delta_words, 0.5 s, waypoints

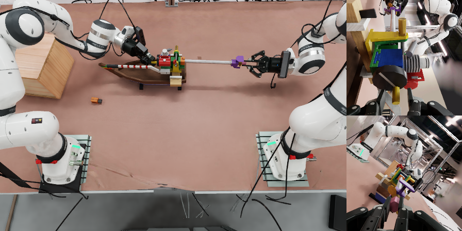R 353 862 622, -100 -8 2, 6 -56 83, 17. L -101 855 630, 79 -4 -61, -4 -100 2, 40. Camera 1027, 0 93 37, 100 0 0

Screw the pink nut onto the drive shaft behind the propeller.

R left 1 up 2 near 1 tipaway 0 close 17 L right 0 close 1
